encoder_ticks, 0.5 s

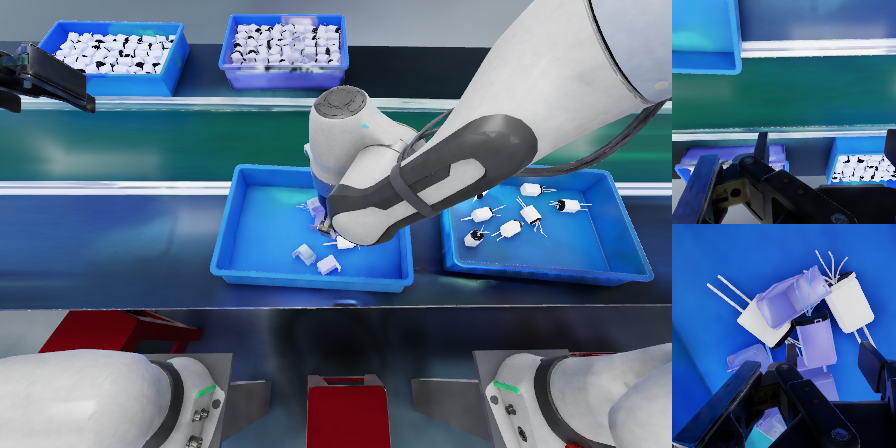R joints 19 20 26 -134 -18 151 -8, 349 36 51, 0 -1 -100, -93 37 0, 51. L joints 5 -62 6 -160 2 125 8, 344 399 387, 44 2 -90, -1 100 2, 88. Camera 35 52 655, 46 -2 -89, -1 -100 2
2264,2273,2349,525,1838,3761,1960,51,2107,1343,2112,225,2075,3470,2136,88

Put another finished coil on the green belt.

2262,2287,2350,534,1839,3766,1958,51,2107,1343,2112,225,2075,3470,2136,88
